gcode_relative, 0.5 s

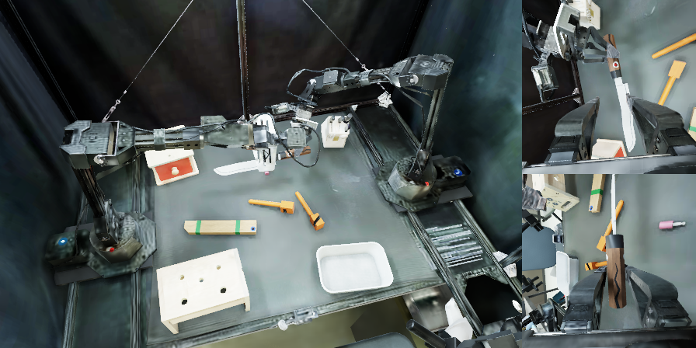R 135 -103 132, -58 46 -67, 76 2 -65, 24. L 98 -17 219, 46 -44 -77, -82 12 -56, 39. Camera -510 150 905, 60 -13 -79, -22 -97 -1

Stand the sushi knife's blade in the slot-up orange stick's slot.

T1 G91 G1 X-52.6 Y-20.0 Z-23.4 A1.5 B-5.5 C4.0 S7.2
T2 G91 G1 X-0.3 Y0.6 Z-0.3 A0.0 B0.0 C0.0 S39.8
